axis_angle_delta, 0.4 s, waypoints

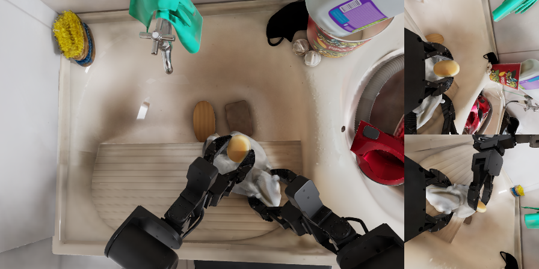R 266 -3 -26, 38 61 -69, 69 -69 -23, 71. L 353 53 4, 65 -47 -60, -53 -84 7, 54. Camera 299 -1 850, 10 17 -98, 2 -99 -16

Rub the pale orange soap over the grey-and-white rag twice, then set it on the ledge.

right position: -0.5 0.1 0.2; rotation: 0.28 -0.05 0.96 6.1; gripper: 3.3
left position: -1.7 0.4 3.3; rotation: 0.43 0.88 -0.19 1.3; gripper: 1.3
